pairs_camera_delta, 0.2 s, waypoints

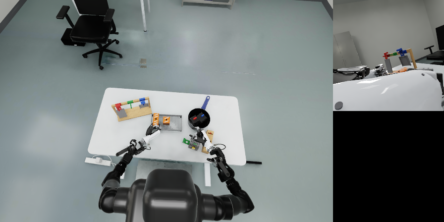R 173 142 1068, -84 -54 -9, 35 -65 67, 60, tips -52 97 196, -53 188 183, -63 128 153, -84 130 144, -104 131 134. L -84 98 1190, 2 -66 75, 100 7 3, 42, tips 39 121 193, 43 187 193, 56 130 159, 76 134 150, 96 137 141. Camera 1147, 2 -43 -90

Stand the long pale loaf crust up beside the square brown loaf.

R: position x=+0 y=+0 z=+0 grip=+6 thumb thumb_x=+0 thumb_y=+0 thumb_z=+0 index index_x=+0 index_y=+0 index_z=+0 | L: position x=+0 y=-1 z=+4 rotation rx=-1.4 ry=+2.0 rz=-1.1 grip=-42 thumb thumb_x=+0 thumb_y=-1 thumb_z=+0
